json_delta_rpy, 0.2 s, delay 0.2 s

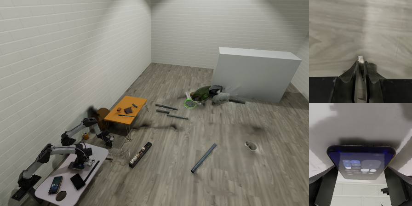R 277 65 274, -19 -6 -98, 24 -97 1, 82. L 323 545 18, 66 7 -75, 11 -99 1, 10. Camera 1237 -589 1611, -23 79 -56, 96 28 0

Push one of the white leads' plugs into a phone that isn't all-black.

{"right": {"position": {"x": -0.3, "y": 0.3, "z": 2.4}, "grip": 0.76}, "left": {"position": {"x": 1.8, "y": 0.6, "z": 24.8}, "rotation": {"roll": 0.3, "pitch": 0.0, "yaw": -0.3}, "grip": 0.00}}
